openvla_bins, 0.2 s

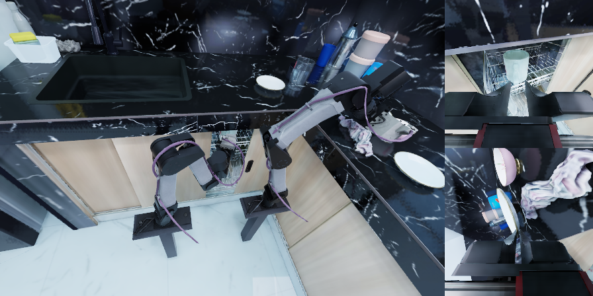R 470 -125 625, 71 13 70, -56 71 43, 7. L 23 -27 866, 19 -80 57, 98 21 -3, 33. Camera 416, 11 -68 -72

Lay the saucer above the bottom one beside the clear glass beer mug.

116 116 139 130 118 116 0 128 128 128 128 128 128 100
